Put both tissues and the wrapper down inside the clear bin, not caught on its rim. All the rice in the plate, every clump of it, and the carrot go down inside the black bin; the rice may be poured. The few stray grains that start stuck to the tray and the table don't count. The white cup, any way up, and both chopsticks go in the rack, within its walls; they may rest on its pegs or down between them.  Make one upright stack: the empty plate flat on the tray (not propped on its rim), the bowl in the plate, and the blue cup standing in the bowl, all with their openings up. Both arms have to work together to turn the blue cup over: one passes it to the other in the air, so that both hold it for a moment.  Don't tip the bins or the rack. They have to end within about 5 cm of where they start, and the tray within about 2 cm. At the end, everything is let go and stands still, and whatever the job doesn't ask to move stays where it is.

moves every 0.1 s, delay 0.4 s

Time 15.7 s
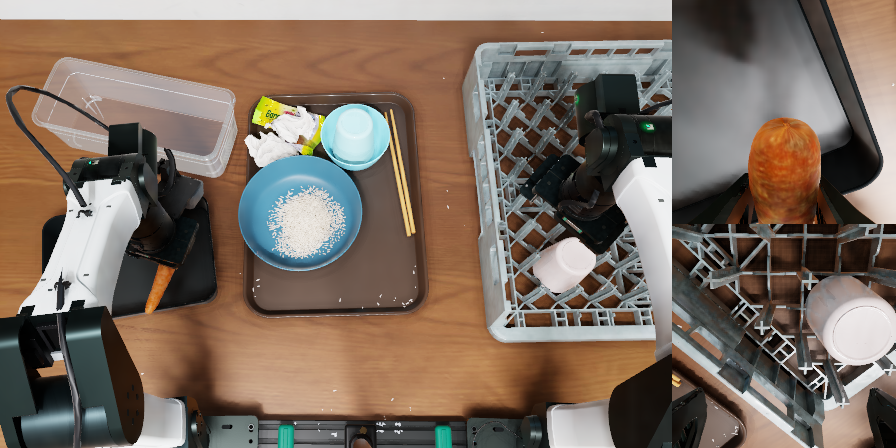C570 R576681319506600507572500430079 L427703313500600496598499481027

L450511513503478501490
L470523507501487501490
L483532501499495499490
L493532498
L499533494
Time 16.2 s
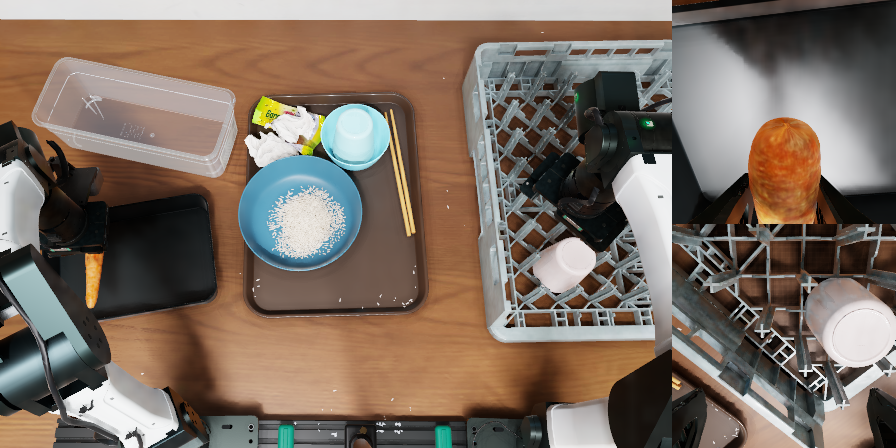C570 R576681319507600506571500430079 L402709316501600497599500514027

L501524495
L501516497
L501505501500501500490
L501498505501501501490
L501497504
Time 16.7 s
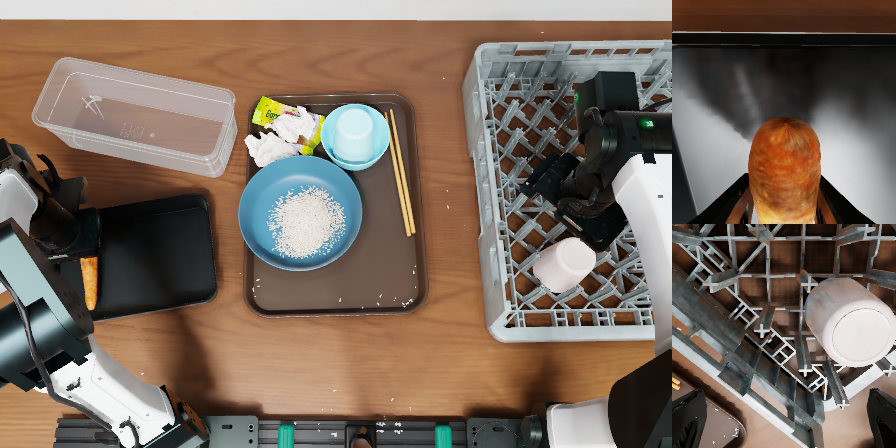C570 R576681319507600506571500430079 L399720316501600497598499518027

L501497504
L500497504
L500497503
L500497503
L500497504
L500497503
L500497504
L500497503
L499497503
L499497503
L498497502
L498497502
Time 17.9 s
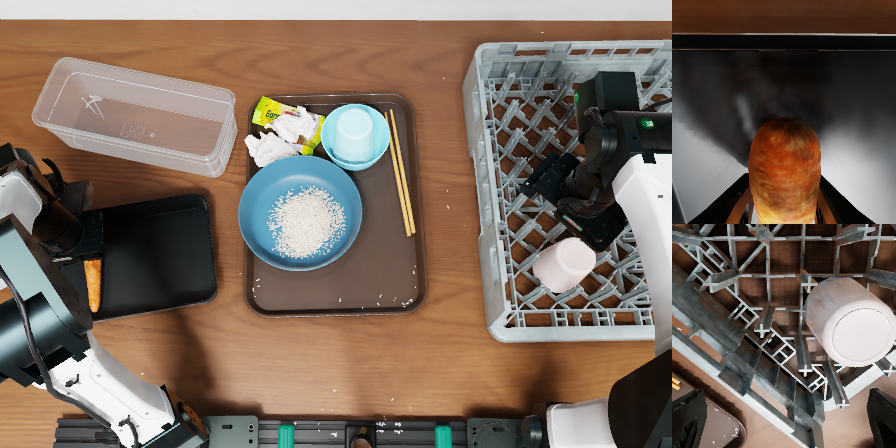C570 R576681319507600506571500430079 L399721317501600497598499517027

L498497502501500501514
L499498502501500500513
L499498501501500500512
hold
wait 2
L499490503501500501500
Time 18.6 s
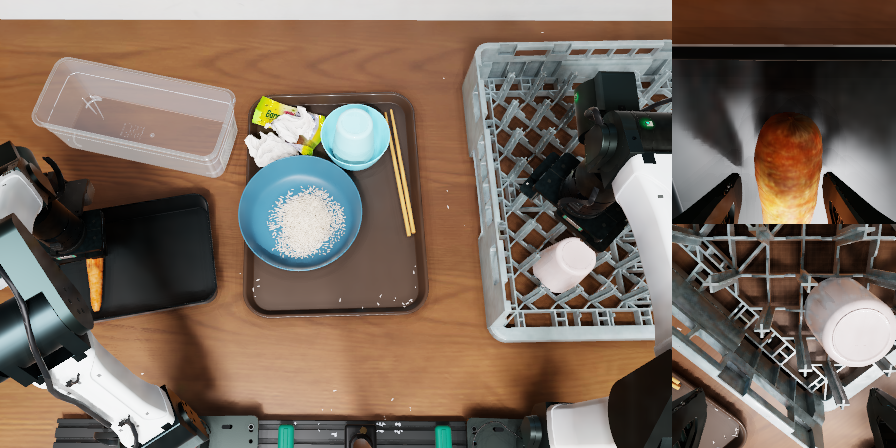C570 R576681319507600506571500430079 L399720317501600498599500517039

L499480505502500501500
L506471507503500501500
L513466507503500501500
L529474500502493496500
L540484493502487492500
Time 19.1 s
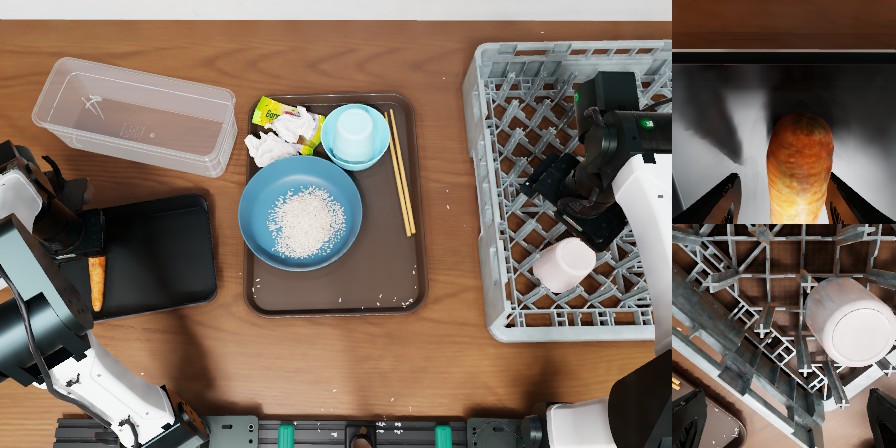C570 R576681319507600506571500430079 L399717318500600498599500517040

L556492492503481490500
L570497490504479488500
L579499490503477487500
L580497490503475486500
L580498489503473486500
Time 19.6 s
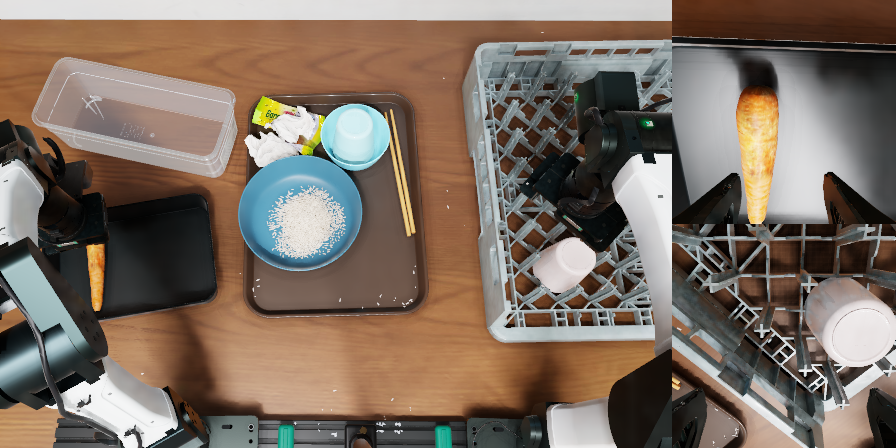C570 R576681319507600506571500430079 L411706318503600504596496526040

L580498488502472485500
L578499486500472485496
L575500485499471485500
L560504485498473487500
L545508486497475489500
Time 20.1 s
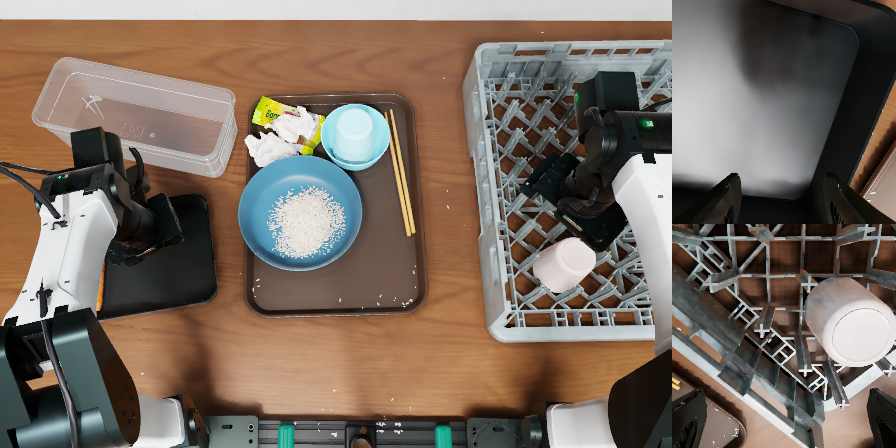C570 R576681319507600506571500430079 L441702317512598514588483544040

L525514488494481494500
L514518488493487497500
L504519490493492499500
L501520490493495500500
L497516492494497501500
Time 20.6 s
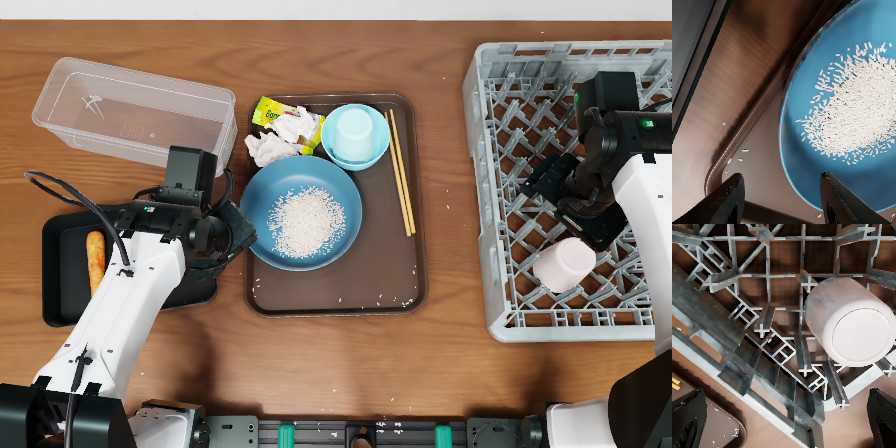C570 R576681319507600506571500430079 L465700315521595524571468563036

L496514494495498501500
L496514494495499501500
L496514493495499501500
L497514493495500501500
L497514493495500501500
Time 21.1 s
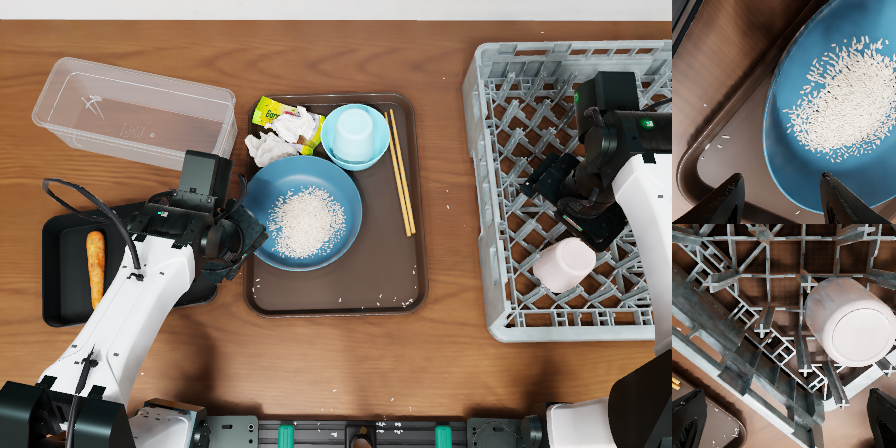C570 R576681319507600506571500430079 L467700315522595524566468567036

L497514493495500501500
L497514493495500501500
L497512494496500501500
L497508495
L498504498
L499502499
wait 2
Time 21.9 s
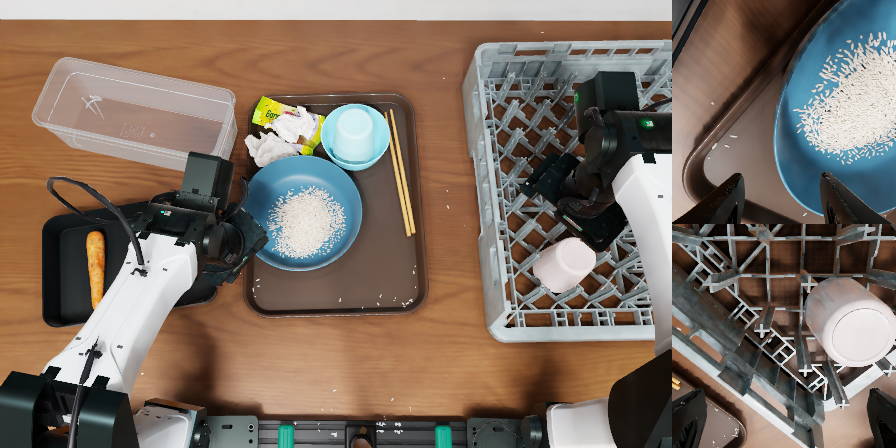C570 R576681319507600506571500430079 L466703314521596521567471569036

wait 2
L502510500499500501500
L505519500498500501500
L506528501497499501500
L507531503497499501500
L508528503
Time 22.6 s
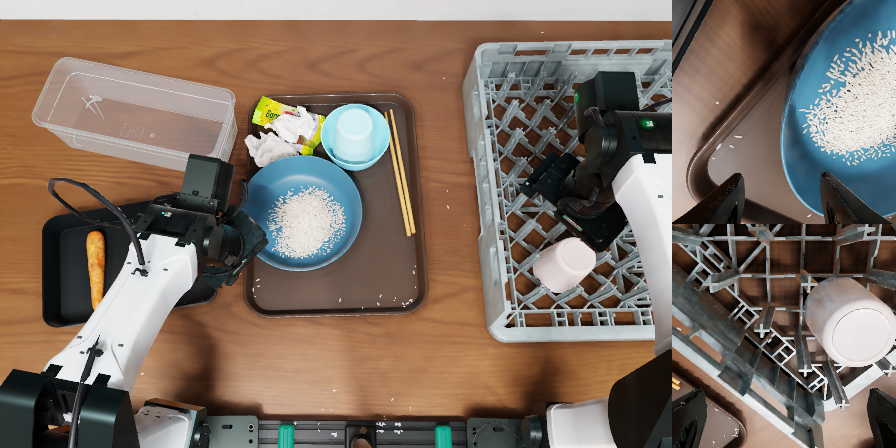C570 R576681319507600506571500430079 L466705314521596521567471569036

L508524501
L506516500
L505510499
L503501502501499500500
L502495505
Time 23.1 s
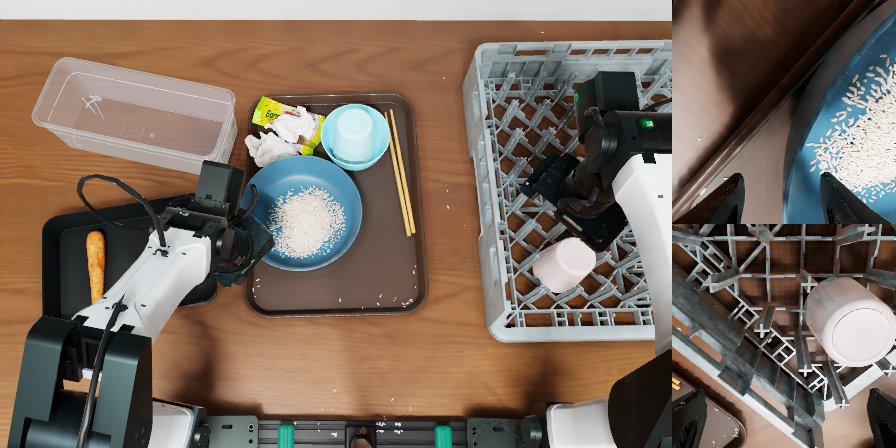C570 R576681319507600506571500430079 L468716316521596519567472569036

L502494504
L503494504
L503494504
L503494504
L503494504
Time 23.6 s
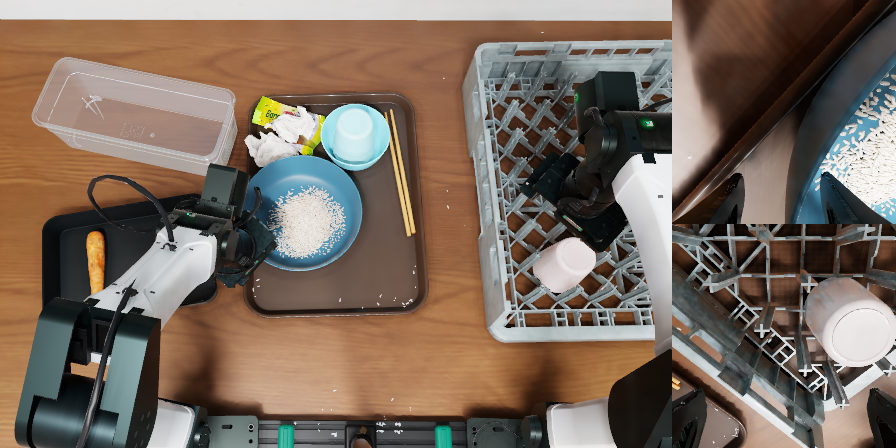C570 R576681319507600506571500430079 L468718316520596519567472569036

L504494504
L503494505
L503495505
L502496504
L502497502
L501498502
L501498501
hold
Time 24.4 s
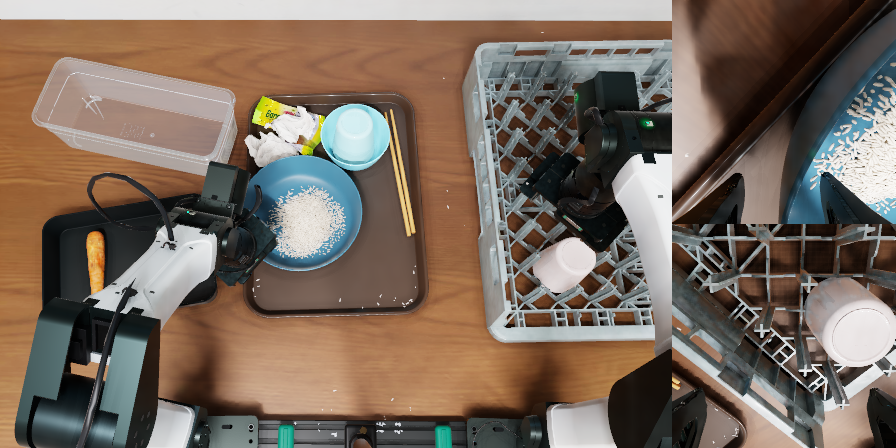C570 R576681319507600506571500430079 L468717317520596519566472570036

hold
L500499500501500500464
L500499500501500500464
L500499500501500500488
hold
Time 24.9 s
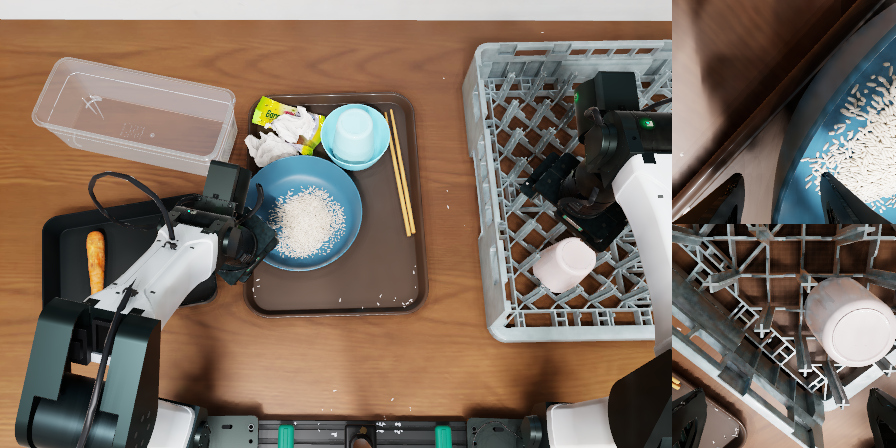C570 R576681319507600506571500430079 L469717317520596520566472570024

hold
hold
L500487502
L501474504503500499497
L499455505504500498497
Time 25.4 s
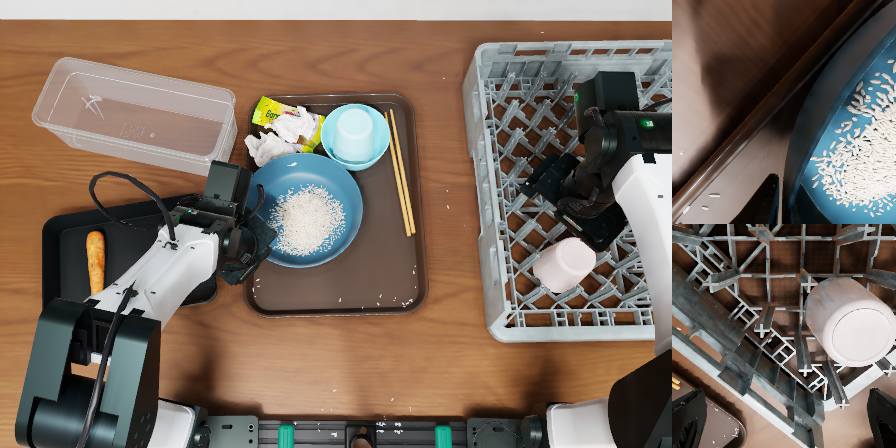C570 R576681319507600506571500430079 L469717317520596520566472569004

L497441509505500498497
L486439511505504499497
L474444512504508501497
L452458510500516506497
L439467508497524509497
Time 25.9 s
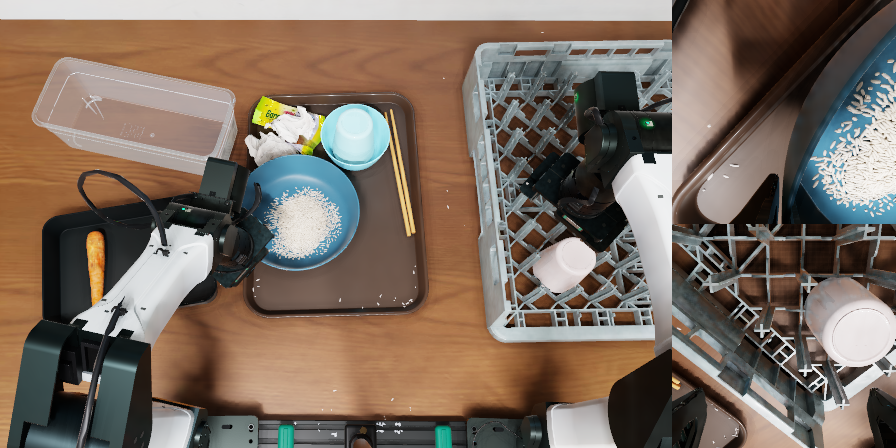C570 R576681319507600506571500430079 L467705315517597517566476571004

L425473507496530511497
L418478504496534512497
L415478501495536512497
L416476500495538512497
L419478502495538512497
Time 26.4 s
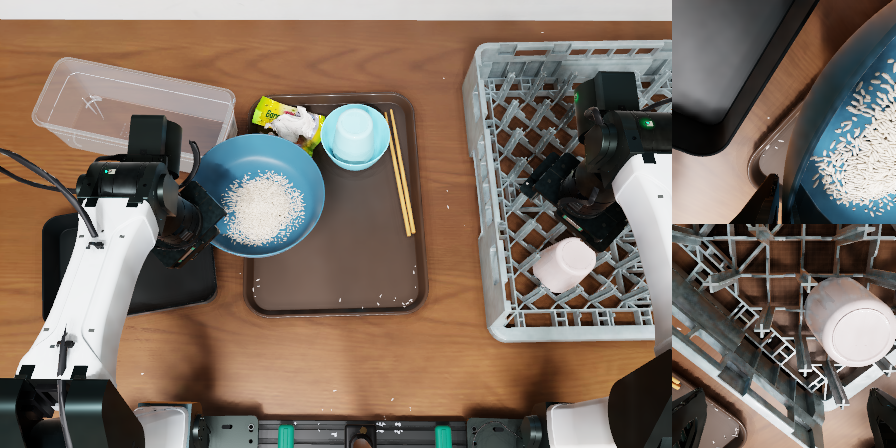C570 R576681319507600506571500430079 L443688315510599508577487562004

L422480502494538512497
L430484509494537514497
L437487516495535515497
L454489525497535517497
L466489530499534518497
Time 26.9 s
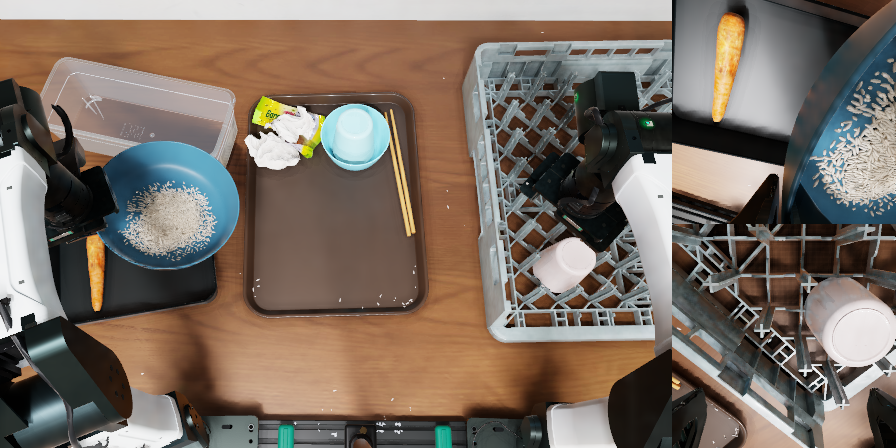C570 R576681319507600506571500430079 L409677316494600501595505530004

L476488532501533519497
L482488532501531519497
L488490527499531519497
L490491522499529519497
L495493517498528519497
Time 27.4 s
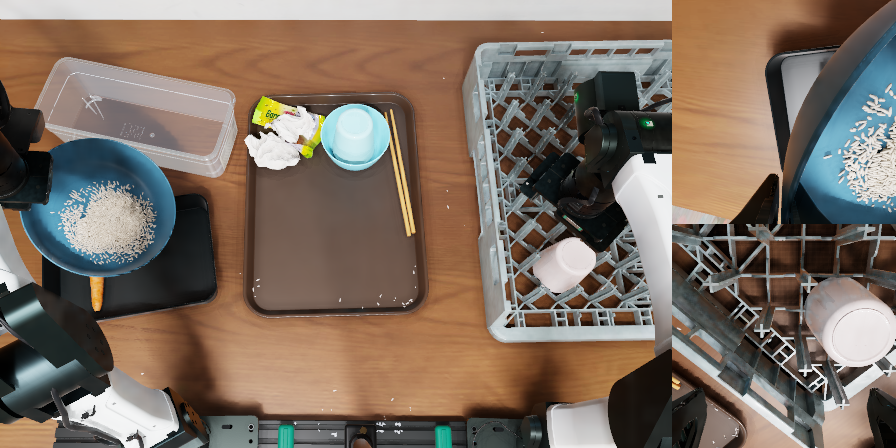C570 R576681319507600506571500430079 L393672325473596508596527496004

L499493513498528519497
L505491508500525521497
L509491501501521521497
L515491488503514522497
L516491480506507523497
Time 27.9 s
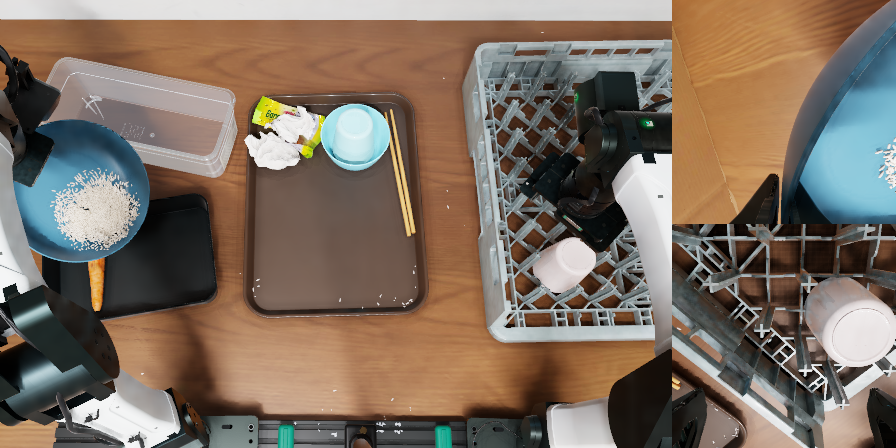C570 R576681319507600506571500430079 L389668337456586526580551467004

L520492474508503523497
L521493472509500523497
L523497471509498523497
L524501470509496523497
L522503470508495522497
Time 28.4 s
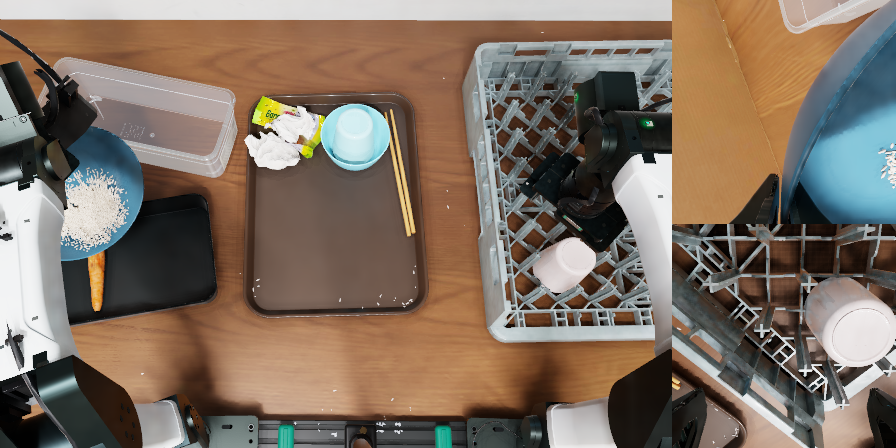C570 R576681319507600506571500430079 L397664335439563548552578465004

L520504469508494521497
L517504470507494521497
L516504471506493520497
L514506472504493519497
L513509473503493518497
